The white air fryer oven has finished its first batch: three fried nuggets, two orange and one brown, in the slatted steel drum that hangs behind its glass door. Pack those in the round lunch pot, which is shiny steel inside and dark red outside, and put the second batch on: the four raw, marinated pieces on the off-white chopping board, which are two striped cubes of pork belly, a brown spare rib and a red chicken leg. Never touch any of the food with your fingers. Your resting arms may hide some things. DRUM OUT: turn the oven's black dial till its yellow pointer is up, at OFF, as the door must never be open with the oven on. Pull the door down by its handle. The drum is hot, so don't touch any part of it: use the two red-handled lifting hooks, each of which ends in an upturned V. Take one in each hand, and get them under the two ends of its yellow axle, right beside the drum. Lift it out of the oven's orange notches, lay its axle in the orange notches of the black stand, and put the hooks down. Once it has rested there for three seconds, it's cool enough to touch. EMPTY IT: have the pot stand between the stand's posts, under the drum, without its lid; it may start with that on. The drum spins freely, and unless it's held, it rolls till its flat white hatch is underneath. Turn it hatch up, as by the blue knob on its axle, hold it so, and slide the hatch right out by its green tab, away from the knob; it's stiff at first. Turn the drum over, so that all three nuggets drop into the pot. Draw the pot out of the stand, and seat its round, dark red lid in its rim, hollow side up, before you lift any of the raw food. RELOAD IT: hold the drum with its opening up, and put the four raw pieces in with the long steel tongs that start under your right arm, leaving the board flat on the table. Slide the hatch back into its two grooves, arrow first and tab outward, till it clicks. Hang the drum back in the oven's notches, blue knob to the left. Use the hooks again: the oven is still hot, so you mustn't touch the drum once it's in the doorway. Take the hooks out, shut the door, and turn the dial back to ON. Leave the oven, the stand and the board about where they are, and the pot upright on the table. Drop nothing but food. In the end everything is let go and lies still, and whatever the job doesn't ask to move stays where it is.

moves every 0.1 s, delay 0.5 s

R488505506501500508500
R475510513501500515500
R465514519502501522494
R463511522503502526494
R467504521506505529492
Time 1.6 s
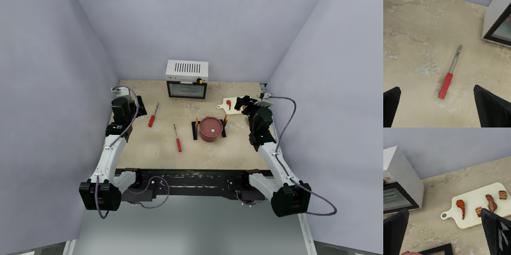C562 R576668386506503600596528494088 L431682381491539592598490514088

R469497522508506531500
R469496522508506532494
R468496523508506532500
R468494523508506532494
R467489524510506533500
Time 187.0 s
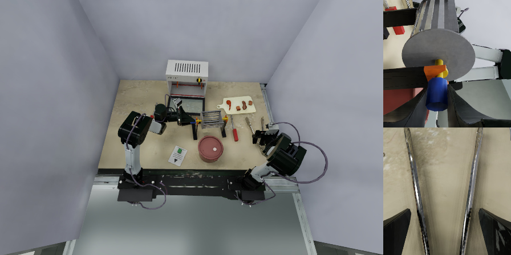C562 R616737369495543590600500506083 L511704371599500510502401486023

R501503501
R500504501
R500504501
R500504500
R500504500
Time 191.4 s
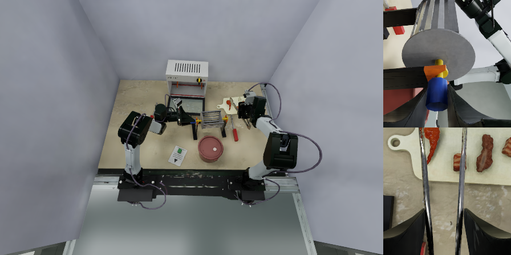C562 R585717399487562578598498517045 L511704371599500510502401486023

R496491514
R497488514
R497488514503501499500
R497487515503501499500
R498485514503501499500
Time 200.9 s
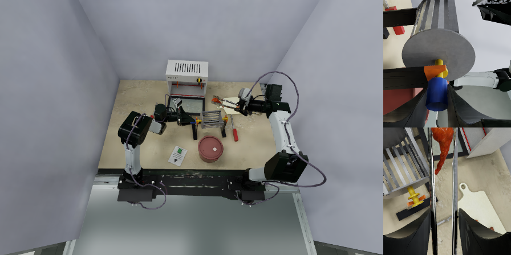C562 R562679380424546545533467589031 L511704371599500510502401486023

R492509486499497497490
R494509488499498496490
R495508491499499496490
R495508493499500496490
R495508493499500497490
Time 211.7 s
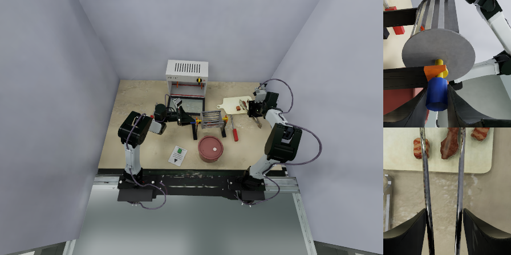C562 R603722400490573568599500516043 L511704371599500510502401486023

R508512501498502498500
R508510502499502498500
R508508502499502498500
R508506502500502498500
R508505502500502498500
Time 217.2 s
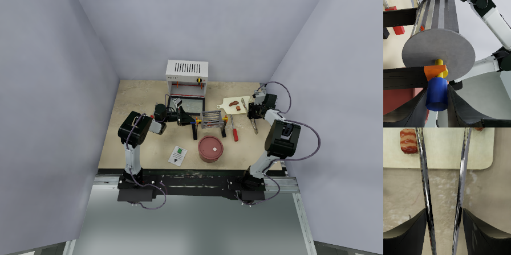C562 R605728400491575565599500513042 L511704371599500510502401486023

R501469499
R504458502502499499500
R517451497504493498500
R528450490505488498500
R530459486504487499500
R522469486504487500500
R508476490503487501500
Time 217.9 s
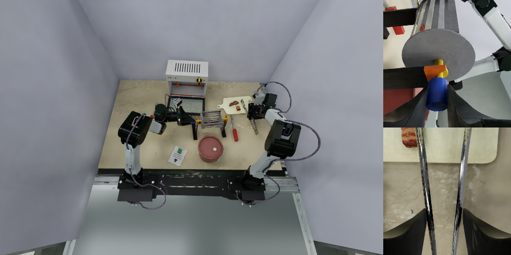C562 R604728398491578562599501513042 L511704371599500510502401486023

R500479494503487501500
R500477497504489501500
R502478499505491501500
R505481498504493501500
R504482499504493501500
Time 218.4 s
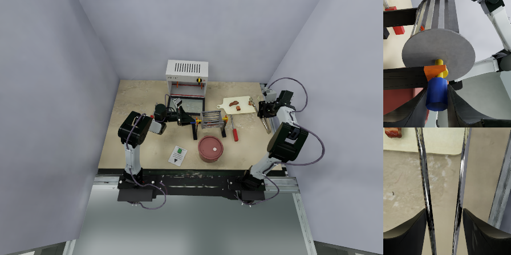C562 R616718394488578562598499520042 L511704371599500510502401486023

R503481500504494501500
R501483502504495501500
R499486502504496501500
R497488503503497502500
R497488504503497502500
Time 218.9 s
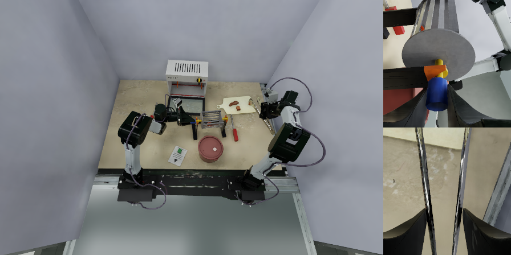C562 R618715391482578560596500529042 L511704371599500510502401486023

R497488504503498502500
R498488504504498501500
R498488504504498501500
R498488505504498501500
R498488505504498502500
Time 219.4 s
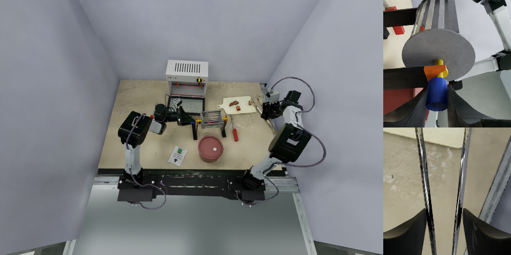C562 R619714390480577560595499532042 L511704371599500510502401486023

R498488504504498502500
R498488505504498502500
R498489504503499501500
R498489504503499501500
R498489504503499501500
R498489504503499501500
R498489504503499501500
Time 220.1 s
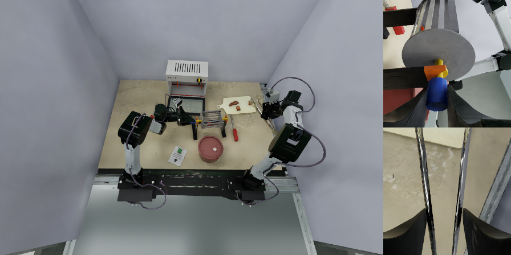C562 R619714390480577560594499533042 L511704371599500510502401486023

R498489504503499501500
R498489504503499501500
R498490504503499501500
R498493502
R498496501
R499497500
R499497500
R499497500
R499497500
R488497507501508501500
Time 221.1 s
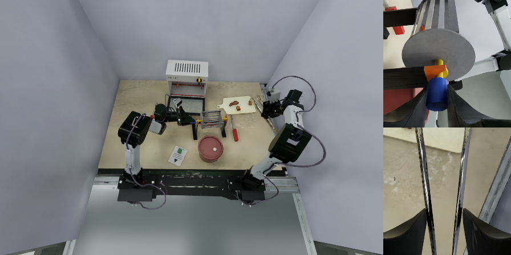C562 R619712392479576562594499534042 L511704371599500510502401486023

R476497515501515502500
R468497522501523502500
R464500524500528502500
R470503524500532502500
R477505523500536502500
R479505523500537502500
R479506524500538502500
R479507526500538501500
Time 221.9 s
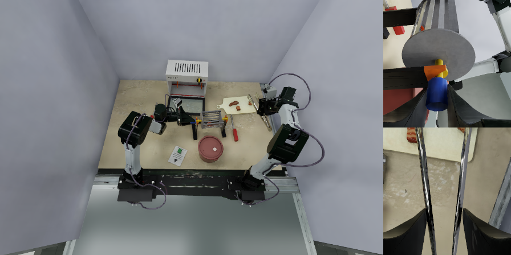C562 R610710396482575564597501526042 L511704371599500510502401486023

R480507529501538501500
R481505530502538500500
R481504527501538500500
R481505524500538500500
R481507522499538500500
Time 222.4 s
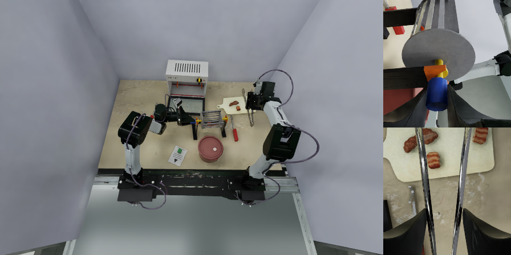C562 R595710404499577564600505495042 L511704371599500510502401486023

R480509516498538499500
R480510512498538499500
R480511501497536498500
R483511492497533497500
R489512486496529496500
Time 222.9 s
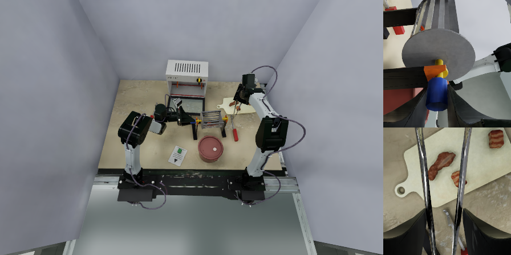C562 R582709416518576562592509461042 L511704371599500510502401486023

R497511486497523494500
R503514488497519493500
R506517489497515492500
R506517492498513492500
R505517493499510492500
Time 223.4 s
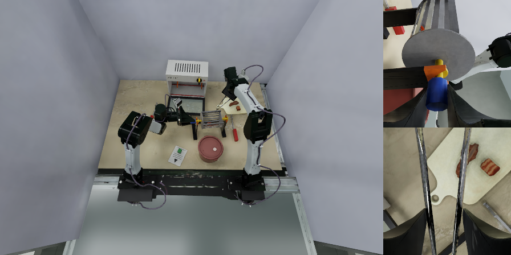C562 R567709422533579553573514434042 L511704371599500510502401486023

R504515495499509492500
R504514496500508492500
R505515495499508492500
R505515496499508492500
R508513496499507492500
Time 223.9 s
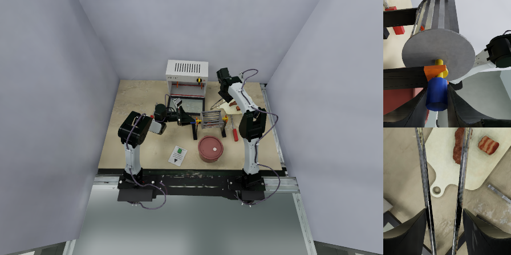C562 R563712419539581544562512423042 L511704371599500510502401486023

R509511497499506491500
R511508498500504491500
R511507498500504491500
R510507499500503491500
R510507499500504491500
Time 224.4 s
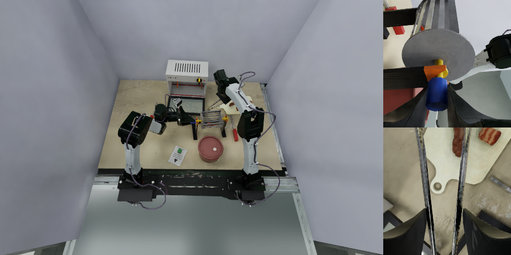C562 R561714418541581542558513420042 L511704371599500510502401486023

R510507499500503491500
R510507499500503491500
R510507499499503491500
R510507499499503491500
R510507499499503491500
R510508498499503491500
R511508498499503491500
R510507498500503492500
R509505499500503493500
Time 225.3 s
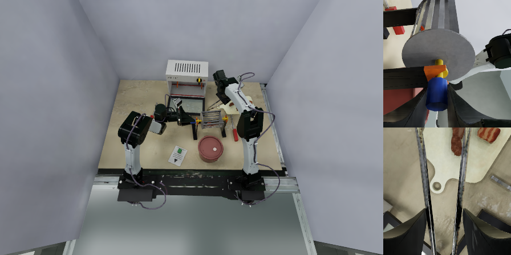C562 R560714417541581542557513419042 L511704371599500510502401486023

R509505499500503493500
R509505498500503493500
R509505498500503493500
R509505498500503493500
R509505498500503493500
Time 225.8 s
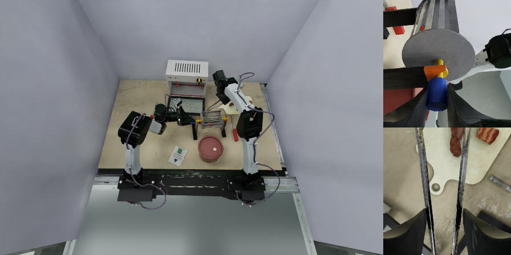C562 R561715418543581541557512418042 L511704371599500510502401486023

R509505498500502493500
R508506498499502494500
R506506498499502495500
R506507498498501496500
R505506497498501496500
R505505498499501496500
R505504498499501497500
R504504498499501497500
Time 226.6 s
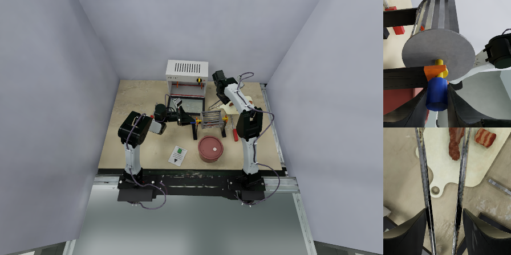C562 R562715418545579541556511418042 L511704371599500510502401486023

R504512496496500500500
R504520495492498503500
R503528493489497506500
R501535491486496509500
R501536491486496507500
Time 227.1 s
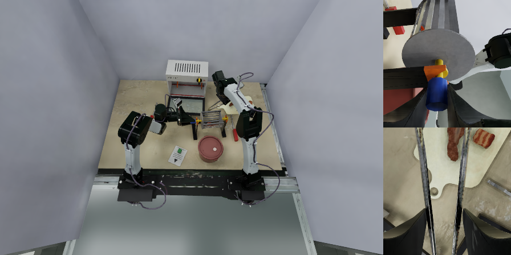C562 R562715418546579541556510417042 L511704371599500510502401486023

R502532490487496505500
R500525491489496503500
R501520492491497502500
R501517493493498501500
R502515495494498501500
R502513495495498501500
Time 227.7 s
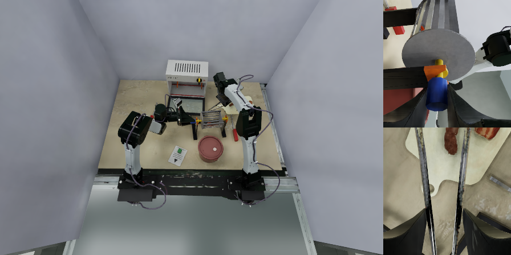C562 R562723417540585535556507418042 L511704371599500510502401486023

R502513495495498501500
R502514495495498500500
R502515495495498500500
R503514495495498500500
R503511496495499500500
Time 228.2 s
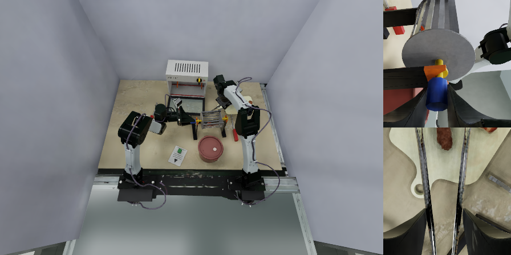C562 R562728415539587529557502418042 L511704371599500510502401486023

R503509496496499501500
R503508496496499501500
R502505497497499501500
R502504497497498501500
R502504497497498501500
